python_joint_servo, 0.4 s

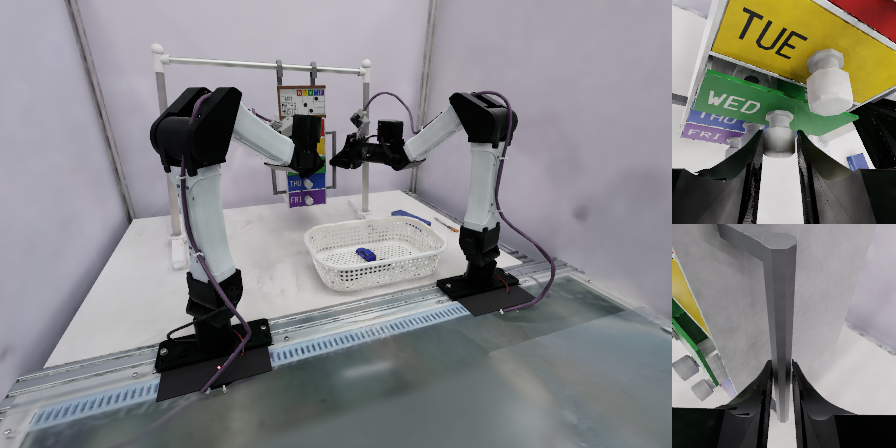R joints 18 95 55 41 -26 -1, 449 -85 237, 72 69 1, 69 -72 2, 12. L joints -47 91 60 19 -38 -39, 392 19 237, 98 -14 -16, -4 -86 52, 23. Camera -499 243 456, 86 -30 -40, -33 -94 0
right.servo_j([0.310, 1.652, 0.954, 0.711, -0.455, -0.013])
right.gripper.move(0.012)
left.servo_j([-0.818, 1.583, 1.053, 0.329, -0.662, -0.673])
left.gripper.move(0.023)

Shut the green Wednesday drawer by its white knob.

right.servo_j([0.320, 1.649, 0.948, 0.695, -0.511, 0.009])
right.gripper.move(0.000)
left.servo_j([-0.788, 1.625, 1.099, 0.344, -0.682, -0.665])
left.gripper.move(0.000)
